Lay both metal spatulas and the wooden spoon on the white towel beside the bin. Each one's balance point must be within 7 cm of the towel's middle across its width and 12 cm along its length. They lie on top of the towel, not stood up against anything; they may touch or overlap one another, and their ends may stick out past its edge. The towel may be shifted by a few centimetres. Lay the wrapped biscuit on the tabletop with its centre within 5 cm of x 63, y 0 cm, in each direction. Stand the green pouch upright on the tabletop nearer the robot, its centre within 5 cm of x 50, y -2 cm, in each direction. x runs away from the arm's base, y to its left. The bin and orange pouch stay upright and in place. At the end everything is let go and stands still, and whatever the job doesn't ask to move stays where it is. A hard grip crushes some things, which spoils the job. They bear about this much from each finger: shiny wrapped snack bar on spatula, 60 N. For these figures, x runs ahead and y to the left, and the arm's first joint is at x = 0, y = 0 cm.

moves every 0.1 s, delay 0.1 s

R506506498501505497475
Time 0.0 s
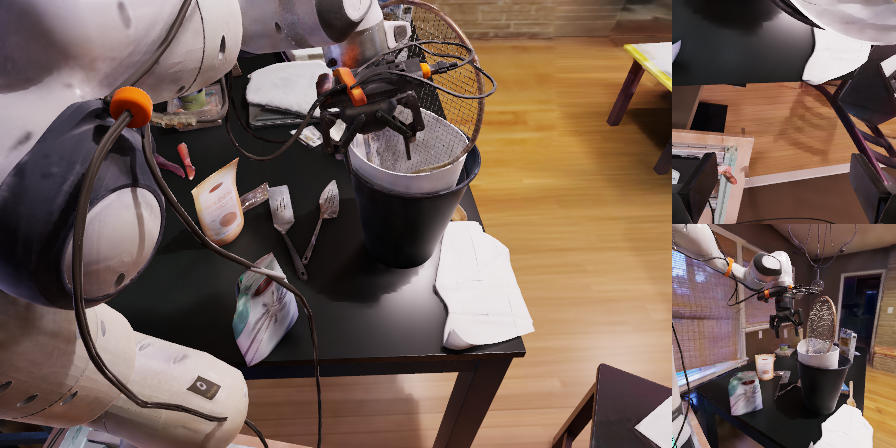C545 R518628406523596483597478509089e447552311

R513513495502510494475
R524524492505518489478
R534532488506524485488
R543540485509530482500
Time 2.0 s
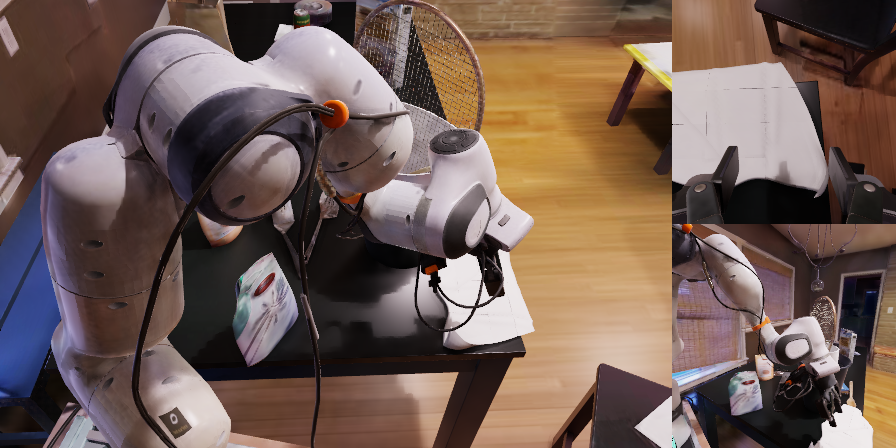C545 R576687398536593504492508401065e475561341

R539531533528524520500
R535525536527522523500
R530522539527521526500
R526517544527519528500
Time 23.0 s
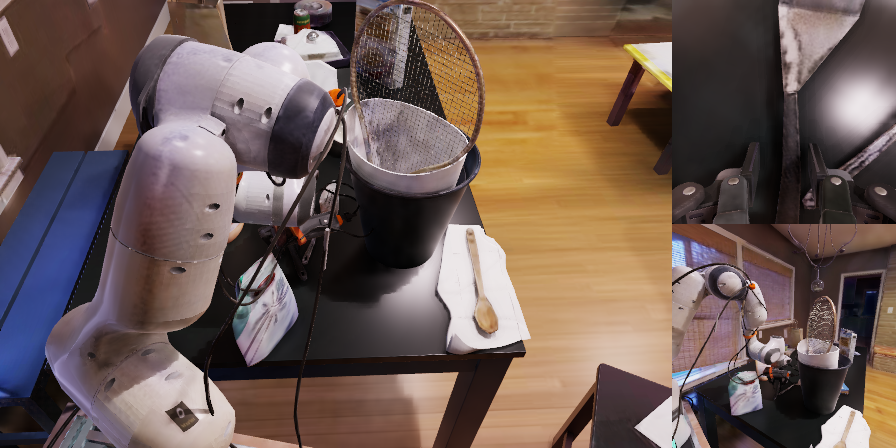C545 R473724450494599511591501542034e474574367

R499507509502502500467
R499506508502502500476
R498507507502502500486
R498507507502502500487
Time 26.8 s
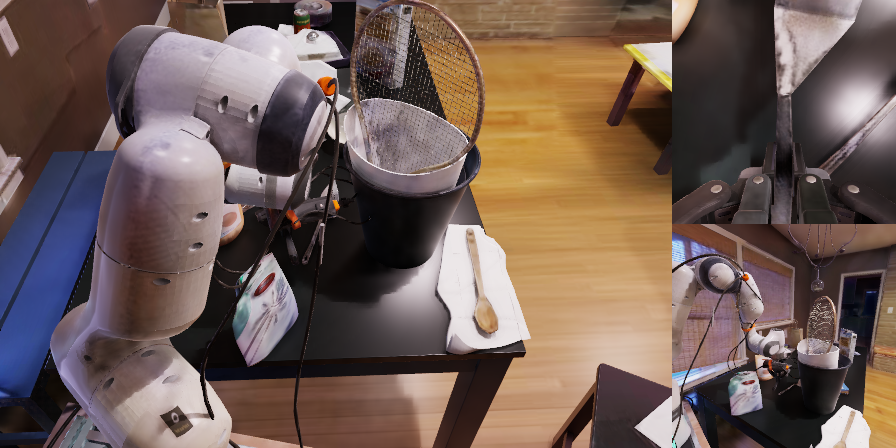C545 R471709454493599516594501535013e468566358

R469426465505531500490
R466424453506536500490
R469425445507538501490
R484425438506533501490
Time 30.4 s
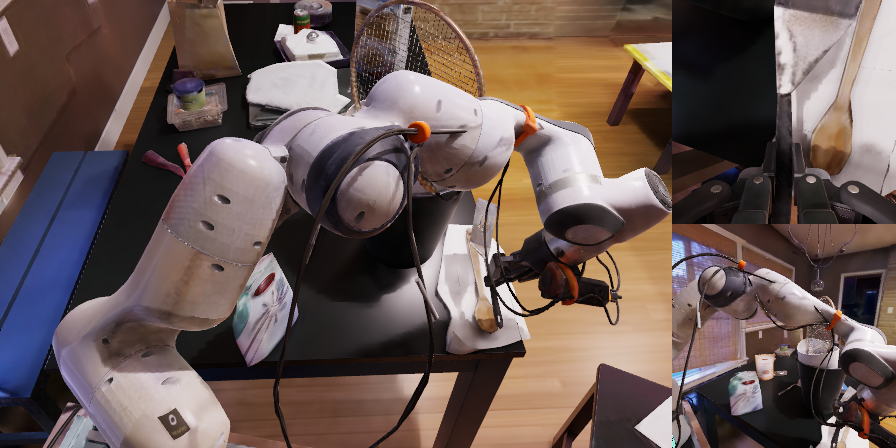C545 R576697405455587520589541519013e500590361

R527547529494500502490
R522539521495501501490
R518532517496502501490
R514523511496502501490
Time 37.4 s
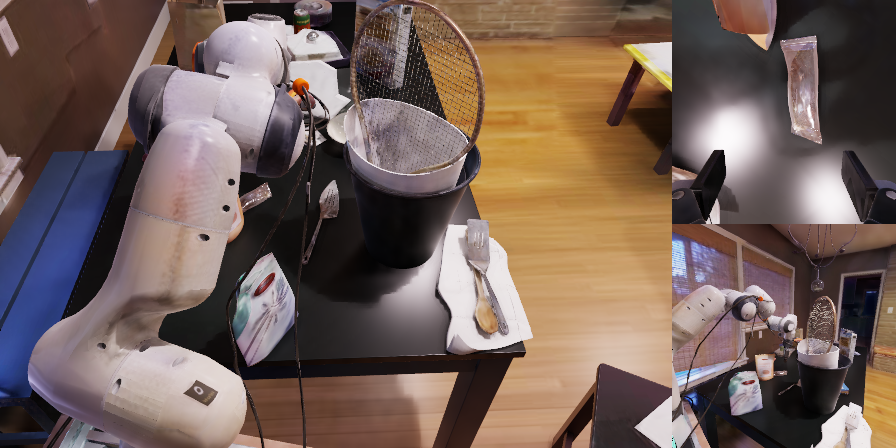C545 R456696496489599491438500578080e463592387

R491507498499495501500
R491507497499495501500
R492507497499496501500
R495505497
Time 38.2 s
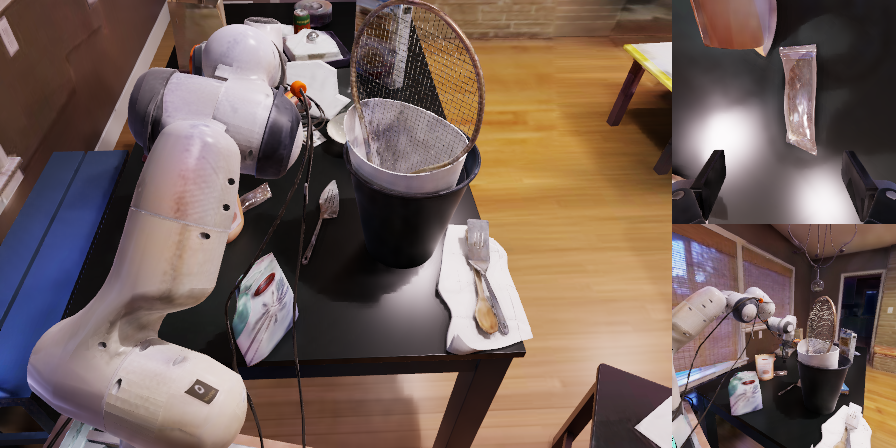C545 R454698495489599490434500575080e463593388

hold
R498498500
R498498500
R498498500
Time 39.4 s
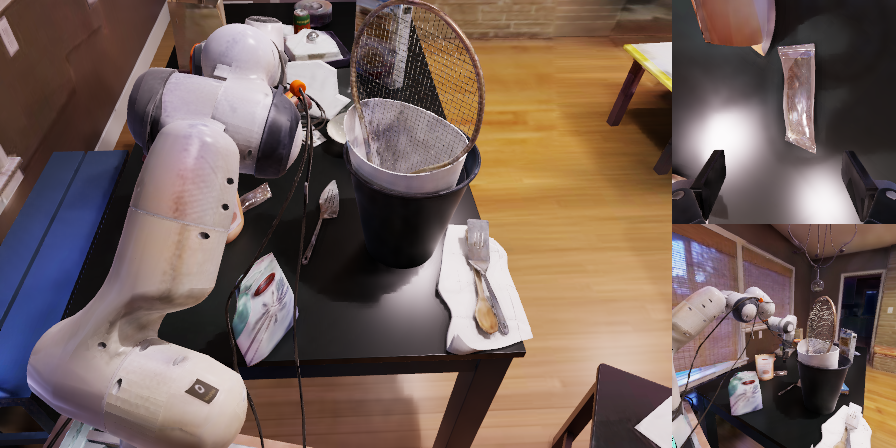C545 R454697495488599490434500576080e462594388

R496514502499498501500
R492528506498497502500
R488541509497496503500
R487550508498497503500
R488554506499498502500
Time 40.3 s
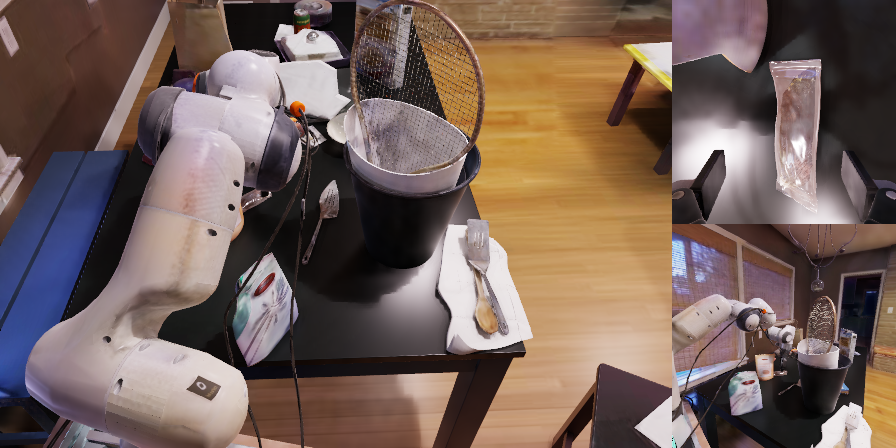C545 R449717493486598485431501573080e461603393

R500525508
R501520509
R502518509
R502514509502500499460
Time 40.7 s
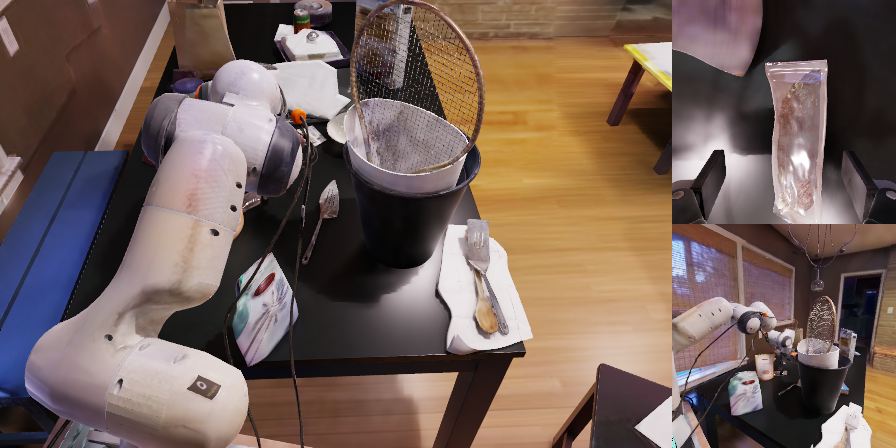C545 R448723493485598485432501573080e462607394

R502511509502500499460
R502509510502500499460
R502508510502500499460
R502508509502500499460
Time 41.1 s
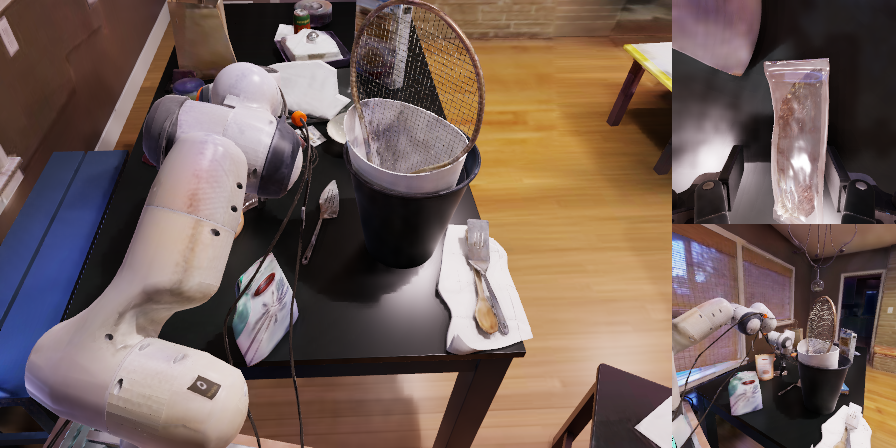C545 R448724493485598485432501573049e462608395

R502508508502500499460
R502507507502499499461
R501508505502499499463
R501508504501499499463
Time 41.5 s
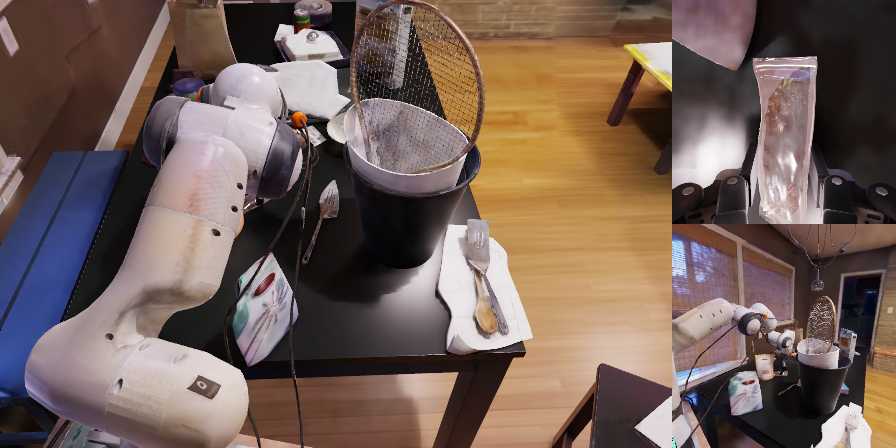C545 R448724494485598486432500573038e461608395

R501508503501500499463
R501508503
R500508501
R500508501
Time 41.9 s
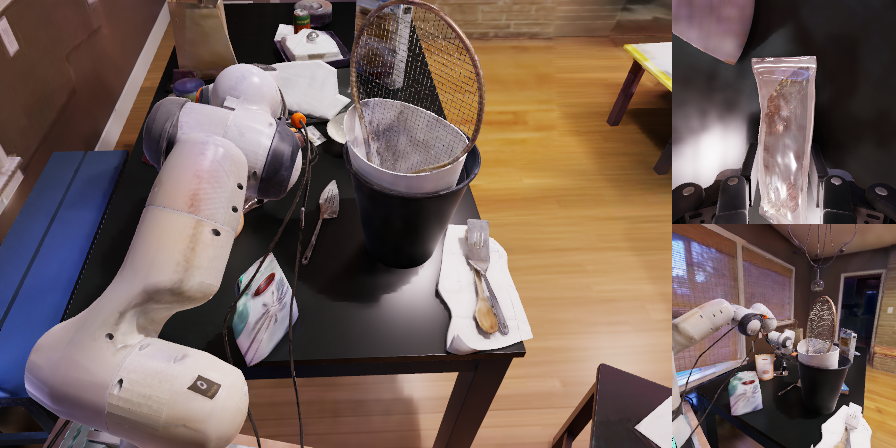C545 R448724495486598486431500572037e461608395

R500508500
R500502500
R500496499
R500482499
R500468499
R500469499
R499471497
R499476493
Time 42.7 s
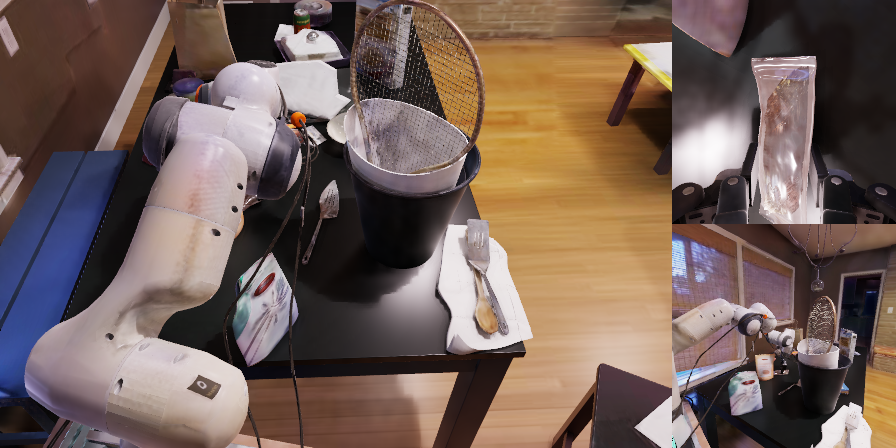C545 R449722497487598488431499572037e461608395

R499480491
R499481490
R500483490
R500487491
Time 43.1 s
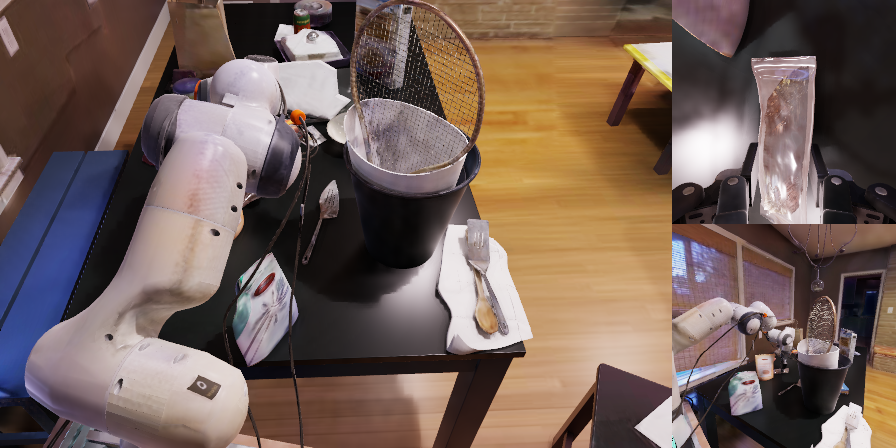C545 R448719497487598488431499572037e461607394

R499493493
R498499495
R498502497
R498503499
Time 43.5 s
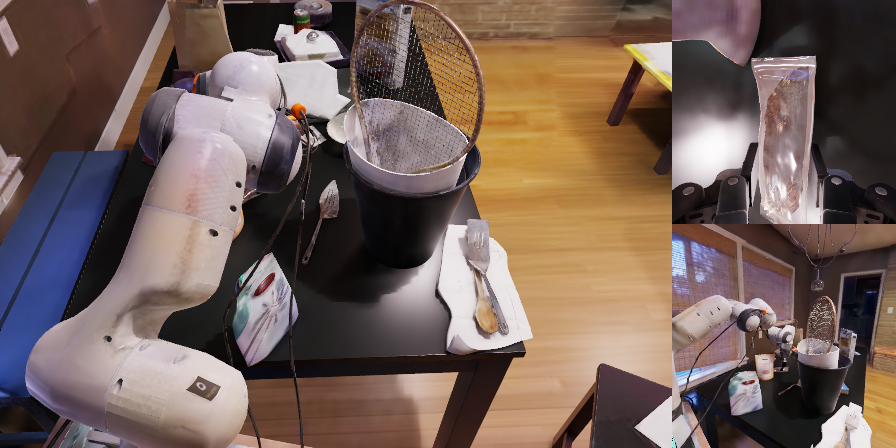C545 R449716495487598486431501573037e462604393

R499502501
R500501503
R500500504
R500500504
R499500504
R499500504
R499500504
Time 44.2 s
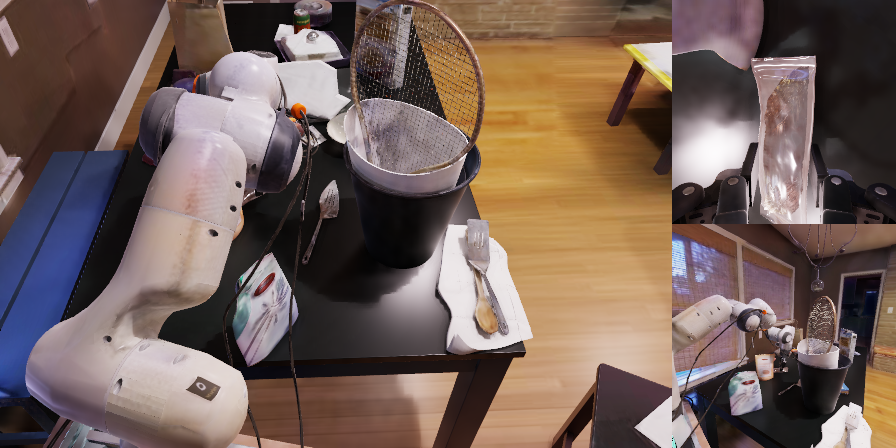C545 R449716494487598486432501573037e462604393

R499500503
R499500502
hold
hold
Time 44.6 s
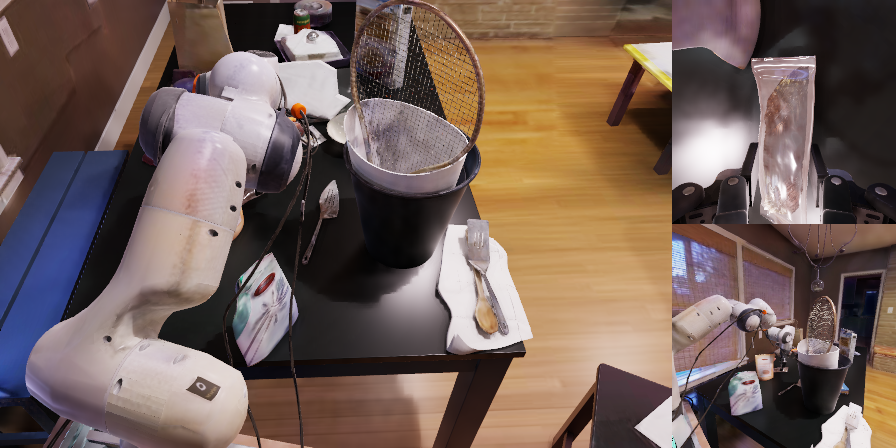C545 R448716495486598487432500573037e462604393

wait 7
R512498509
R524495517500499500490
R526495517
R535495507499496500490
R541495498499494500490
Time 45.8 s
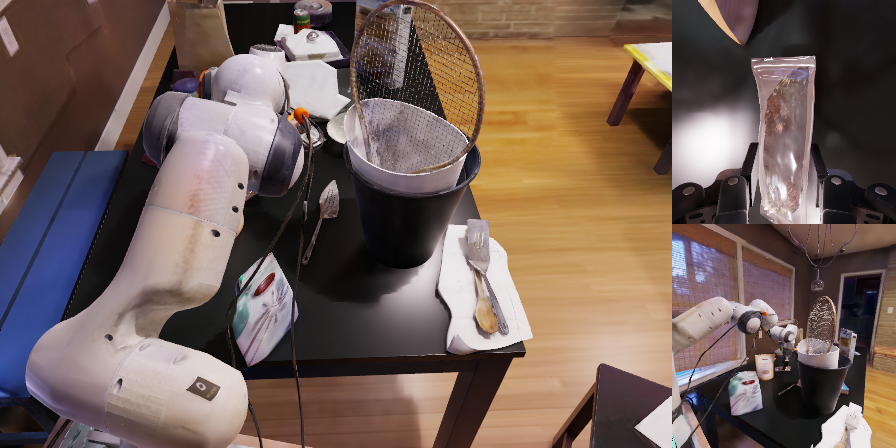C545 R454714499486598488432499573037e463606394

R535496493499494500490
R534496481498493500490
R532496470498492500490
R524496469498492499490
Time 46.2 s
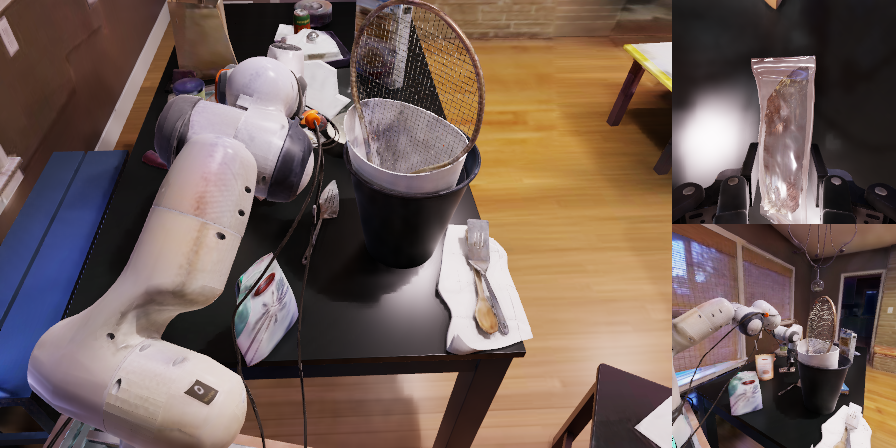C545 R464714498486598488429498570037e467606393

R522497459498493499490
R519499455499494499490
R514500457499495499490
R510507461499496499490
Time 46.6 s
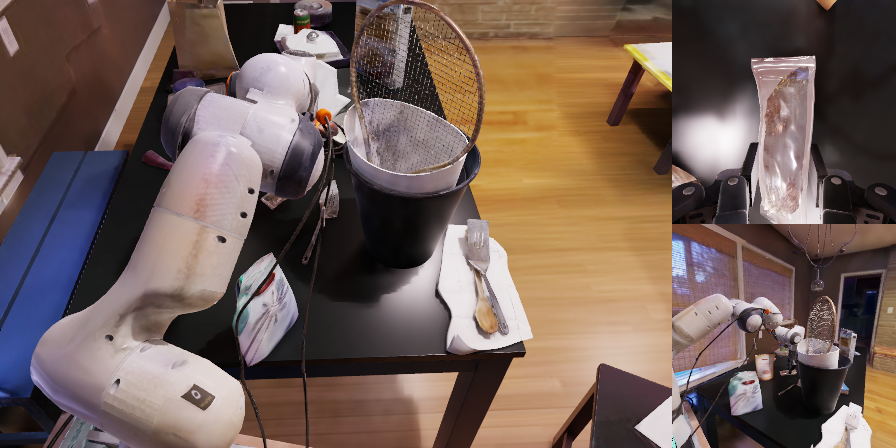C545 R470715491486598486426499567037e470602390

R506511467500496498490
R503515472500497498490
R503515476500497498490
R504510480500497498490
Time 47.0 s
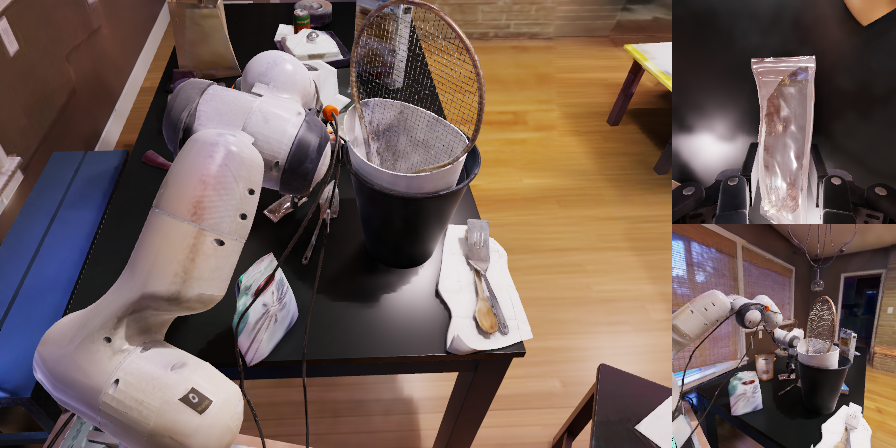C545 R471720484485598486426499567037e472598388

R506507484500497498490
R507505488500497498490
R507505490500497497490
R506507491500497497490
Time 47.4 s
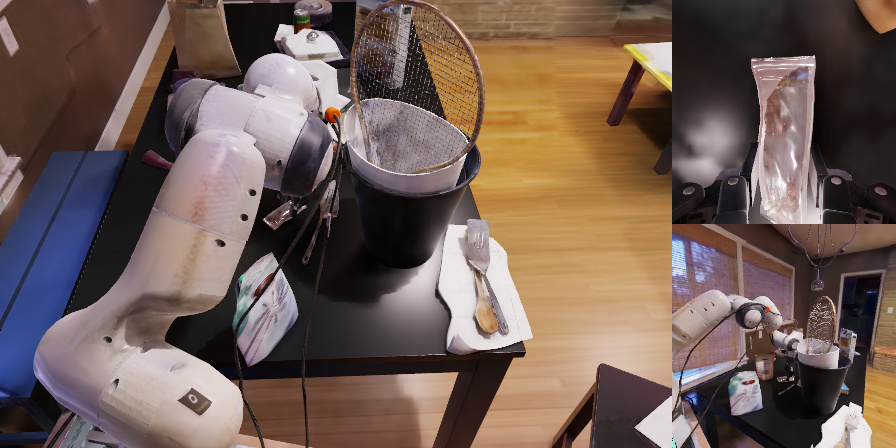C545 R470722482485598486426498567037e473598387

R506506492500497497490
R507508492500497497490
R507509493500497497490
R508508494500497497524
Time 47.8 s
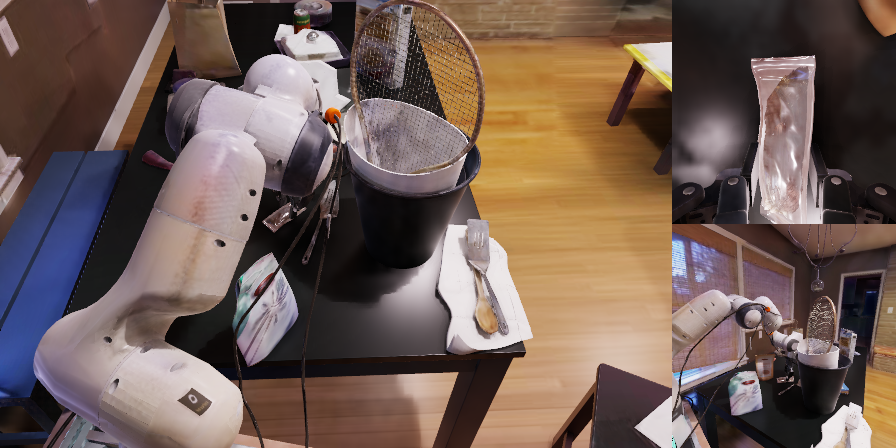C545 R470724481485598485425498567037e473599387

R507507494500497497524
R507507494500497497524
R507506494500497497517
R507505495500497497508
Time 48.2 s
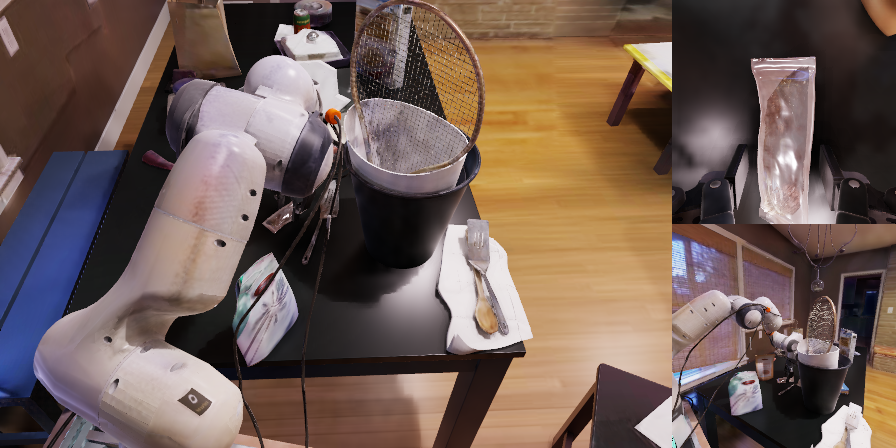C545 R470724481485598485425498567061e473599388

R508504495500497497500
R506503495500498498500
R504501496
R502500497
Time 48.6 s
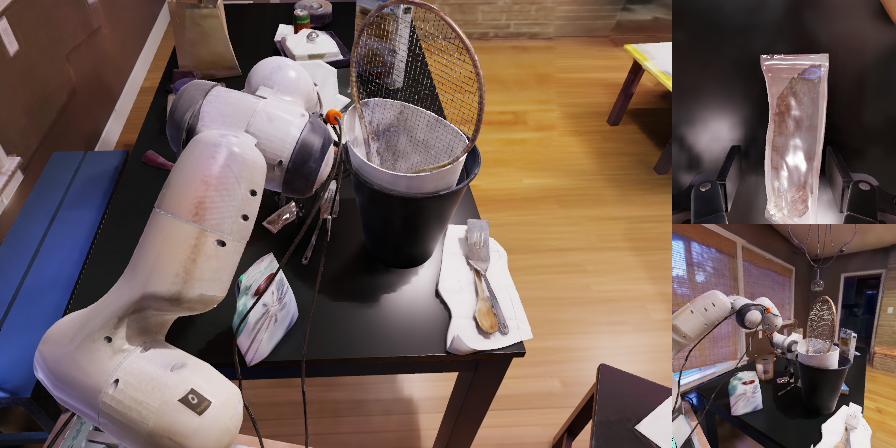C545 R472726480487598485424500565061e473599388

R501498499
R500498499
R500497500
R499497500
R499497500
R499498499
R499498499
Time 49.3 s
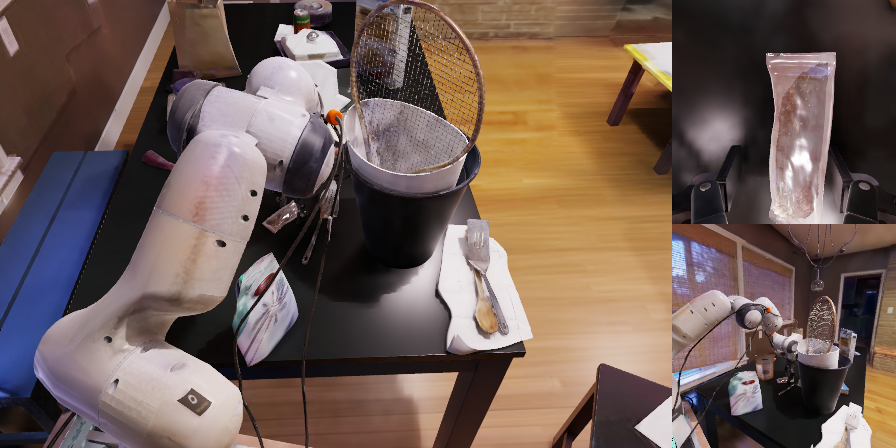C545 R472726480488598485424500565061e473599387

hold
hold
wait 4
R502476501500499499500
R504451502500498498500
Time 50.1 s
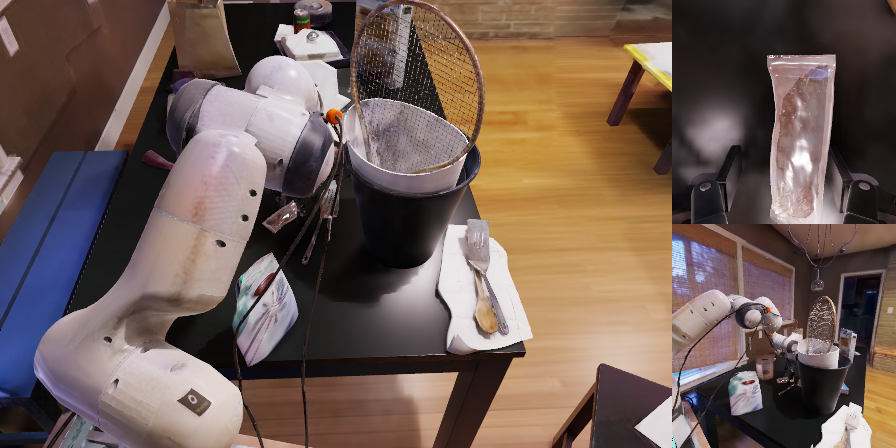C545 R472725480488598485424500565061e473597386

R507436496500493494500
R510429488500488489500
R512443478500482485480
R513458471500479483480
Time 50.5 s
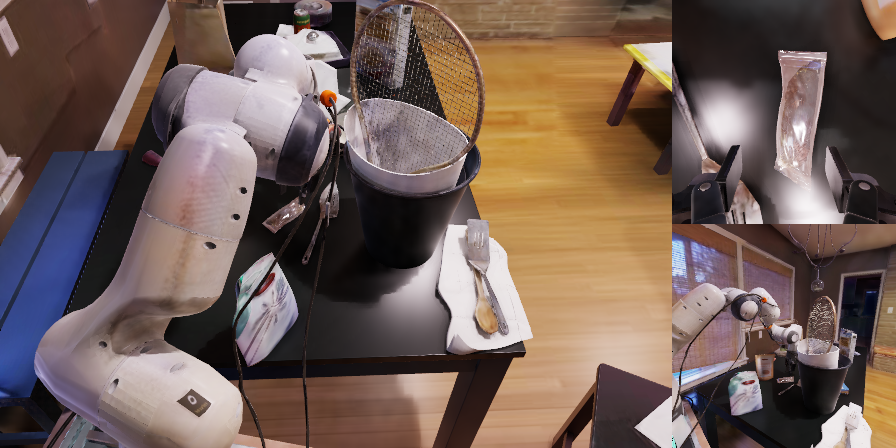C545 R474709481494599487420503559059e471589383

R517470465499477484483
R522475463500476486492
R522490470501481490500
R520502478501487493500
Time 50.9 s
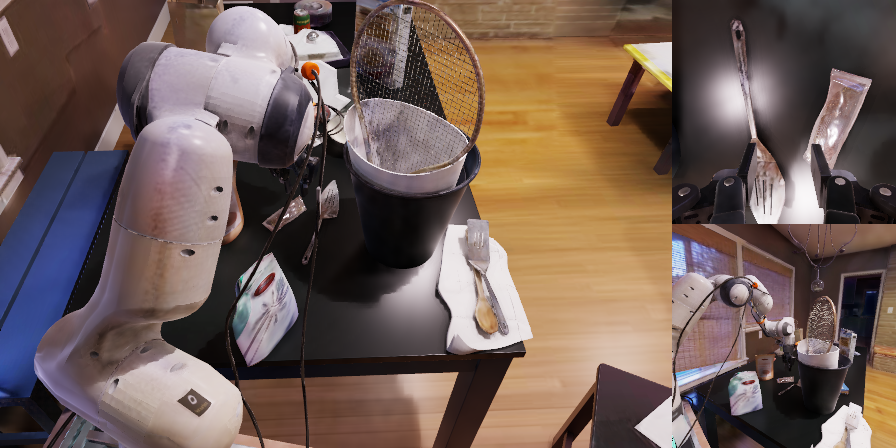C545 R479699473512598487410516540041e467579375

R517511485501492496500e507495491
R513515491501494497500e510501497
R510514496501496498500
R507512500501497499500
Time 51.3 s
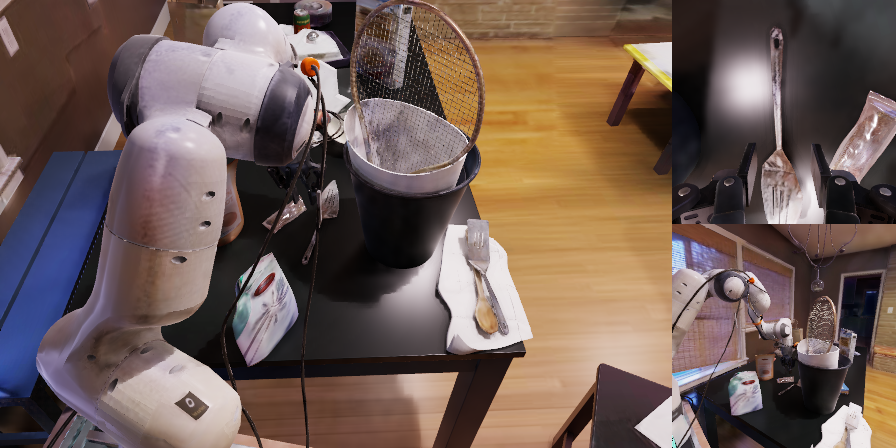C545 R484701466518598488407521531041e467575372

R504511502
R503511504502498500500
R504512504
R505512505501498500500
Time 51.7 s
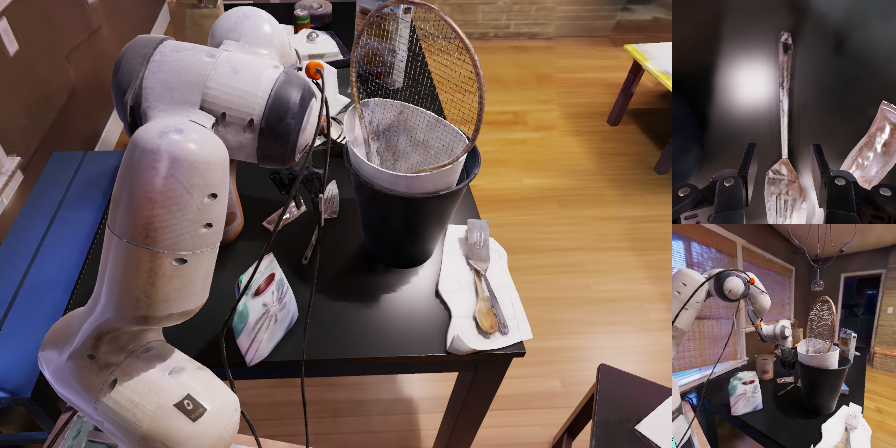C545 R485703465519598489407522529041e469575371

R504509505e511508503
R503507507e510508503
R502506508
R502505507
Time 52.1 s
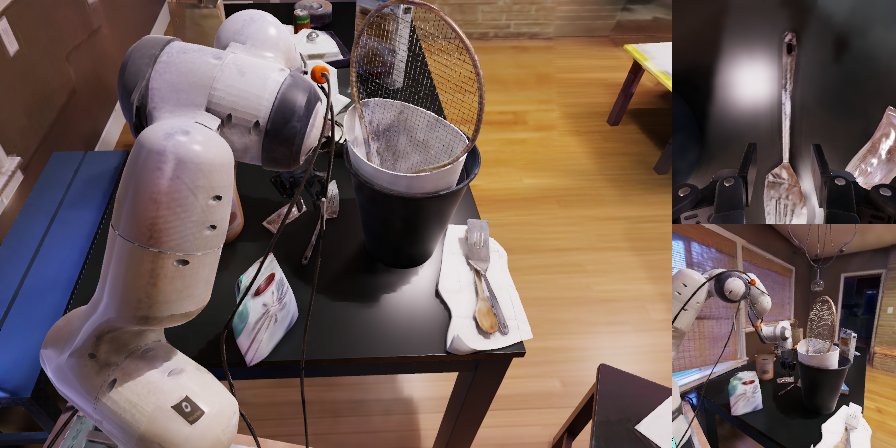C545 R486705464520597489406522527041e470575371

R501504507
R500504508
R501503507
R501502506
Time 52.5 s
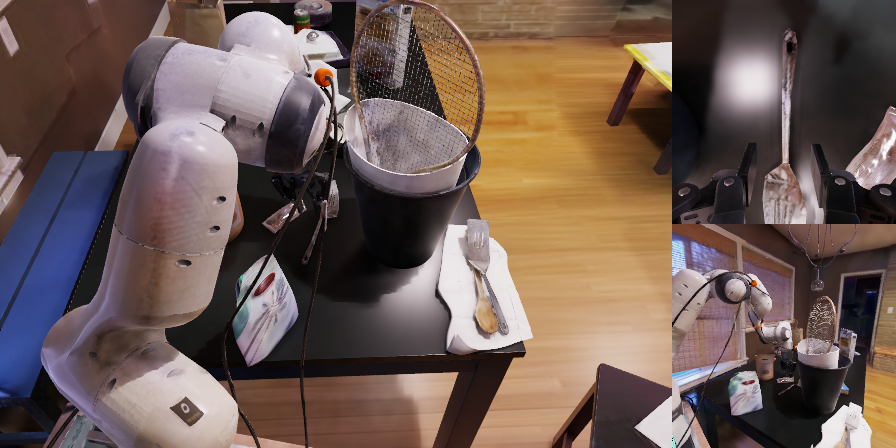C545 R486705465519598489406522527041e471576371

R501501504
hold
hold
hold
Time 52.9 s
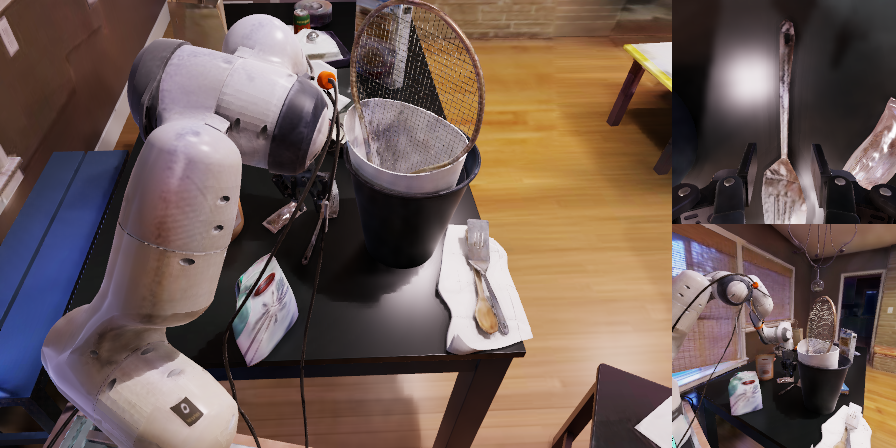C545 R486706466519598490406521528041e471577372

R500499498
R500499498
R500499498
R500499498
R500499498
R500499498
R500499498
R504513496
R508527494
R510541493
R511551494
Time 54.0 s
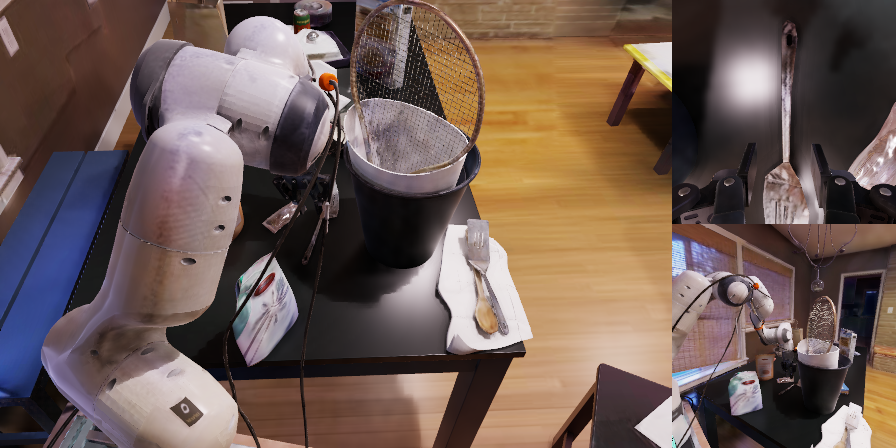C545 R487710465520597489407522528041e473579373

R508540498
R505532500
R503524503
R503517505e507512506
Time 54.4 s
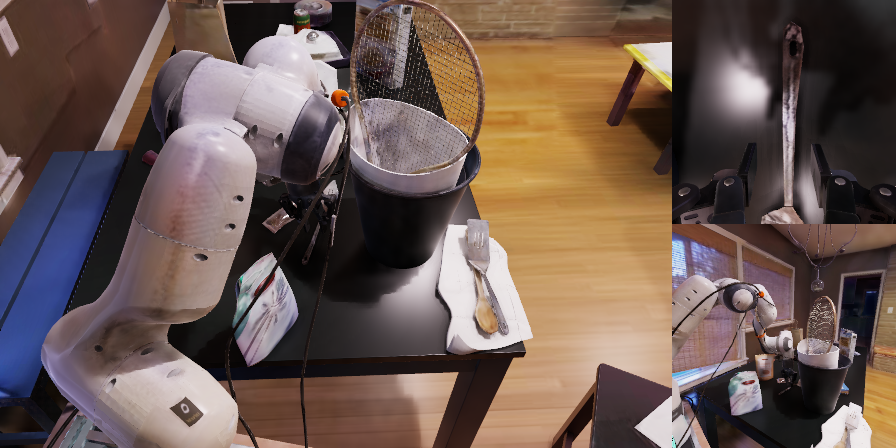C545 R489720463519597488406522528041e475583376

R503514506e507511505
R502511507502500500460
R501508507502500501460
R500505507502500501463
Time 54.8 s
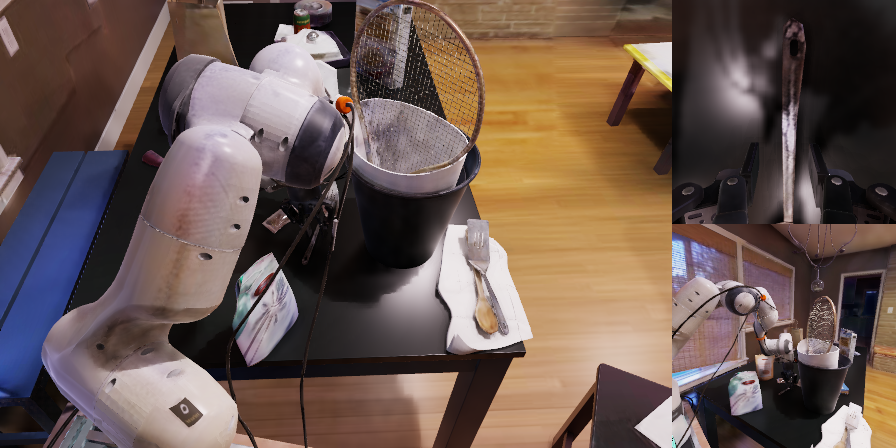C545 R490724463520597488407523527028e476585377

R499504506502500501473
R499503506502500501482
R499503505502500501491
R500503505502500501491
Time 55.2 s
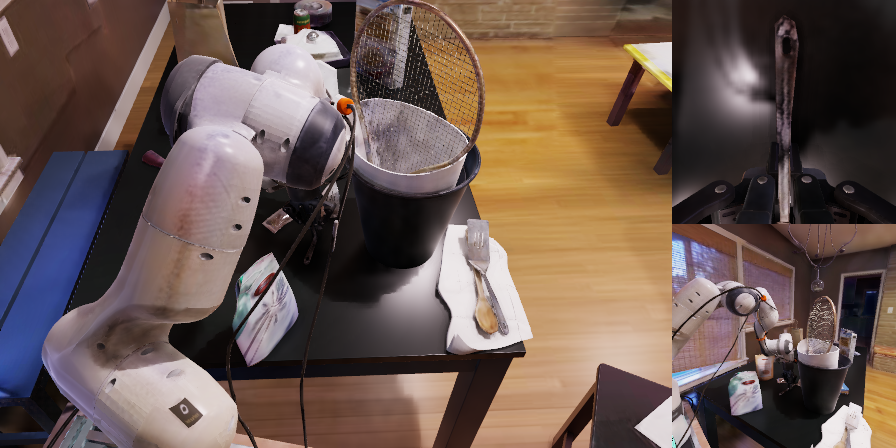C545 R490724463520597489406522528009e477586377

R500503503501500500491
R500503502
R499503501
R499503501
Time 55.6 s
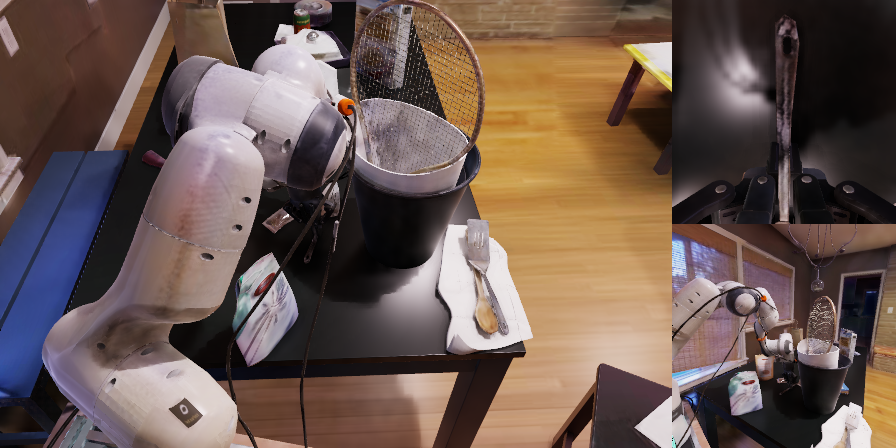C545 R490724464520598490406522528009e477586377

R499503500
R499497500
R499491500
R499477500
R499464499
R501465498
R502469493
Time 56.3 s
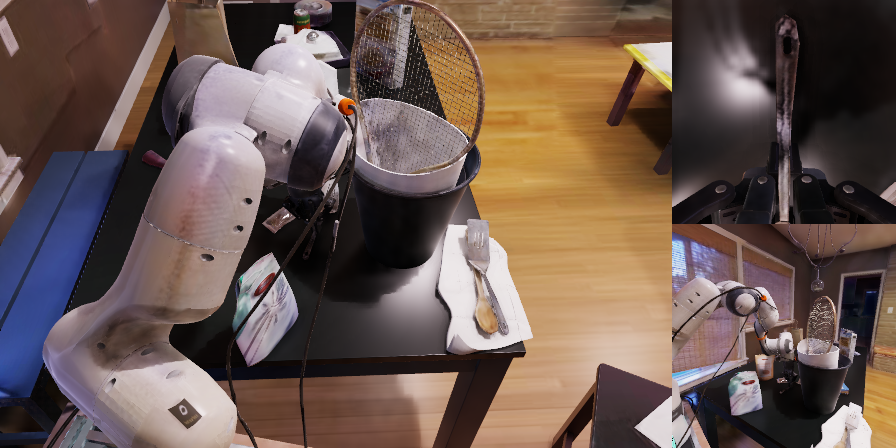C545 R489720467520598493406521528009e477585377

R501477490
R499483488497500501492
R498486487496500501492
R498486487496500501492
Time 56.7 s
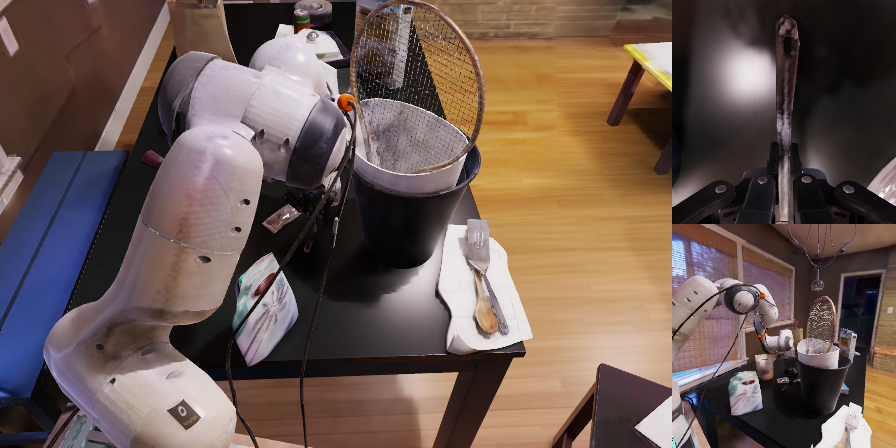C545 R490718467520598493407521529009e477583375

R498487489497499501492
R499489492
R500494494
R500498496
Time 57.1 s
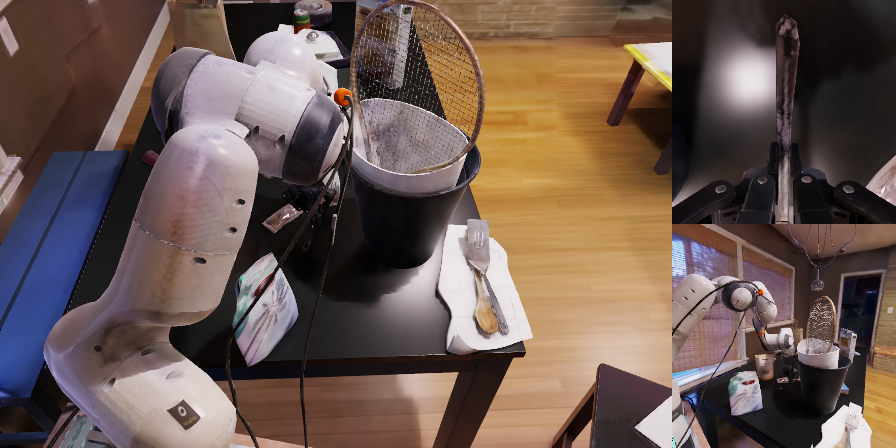C545 R489714464519598490406521528009e476581374

hold
R500503501
R500502502
R500502503
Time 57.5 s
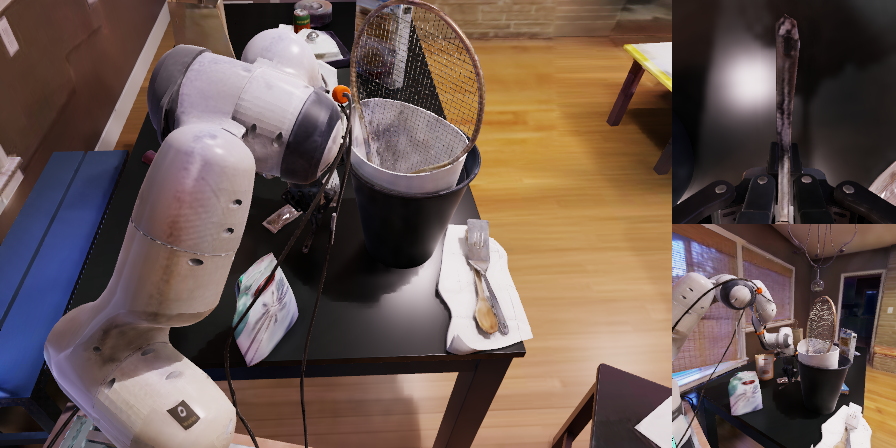C545 R489714463519598490406522528009e475580373

R500502503
R500502503
R500502503
R500502503
R500502503
R497491500501502499492
R495480497502503499492
R488463489503507497492
R482447479504511496492
R472438462506517493492
R464433448507521491491
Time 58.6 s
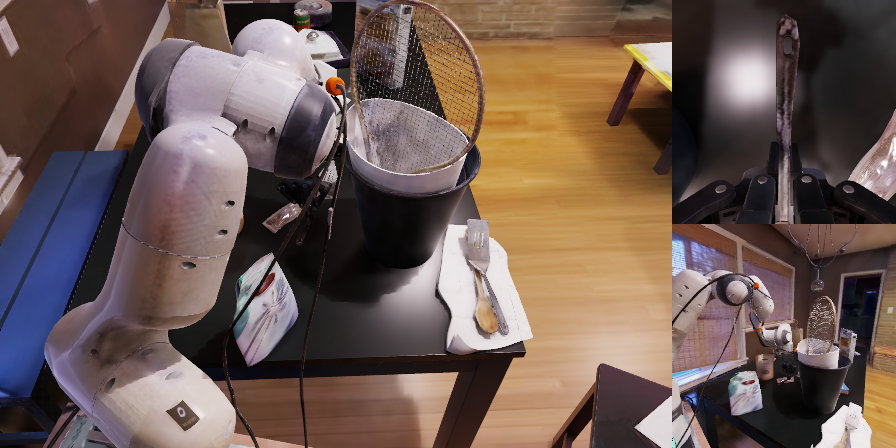C545 R486706464519598492408520533009e472575369

R459435436508525489492
R457438430510527489492
R459441425512530489491
R462443424514532490492
